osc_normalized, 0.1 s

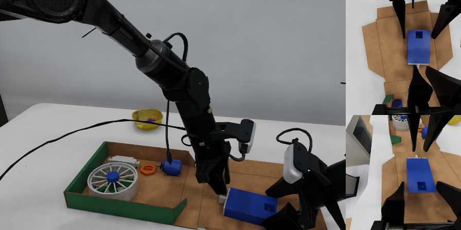R 272 -179 26, 11 70 -70, 99 -15 0, 79. L 288 -81 55, -3 -37 -93, -99 14 -2, 26. Camera -167 -73 435, 88 18 -45, 20 -98 0

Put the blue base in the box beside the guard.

[-0.006, -0.056, 0.055, -0.010, 0.008, -0.033, -0.61, 0.000, 0.000, 0.000, 0.000, 0.000, 0.000, 0.48]
